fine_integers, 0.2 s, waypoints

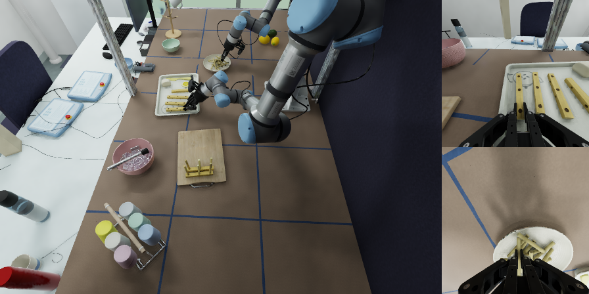R 412 -332 41, 36 -13 -92, 32 95 0, 8. L 622 143 26, 73 9 -68, 11 -99 -1, 18. Camera 357 1109 1015, 3 -57 -82, -100 -4 -1
41210,-33201,4122,4503,27147,-924,846,62185,14276,2552,-28276,-1539,-12375,1792

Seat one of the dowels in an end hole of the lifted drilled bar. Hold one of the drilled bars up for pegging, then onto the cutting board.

41605,-32924,9148,5074,27357,-482,0,61825,13961,6679,-28377,-1191,-12427,0
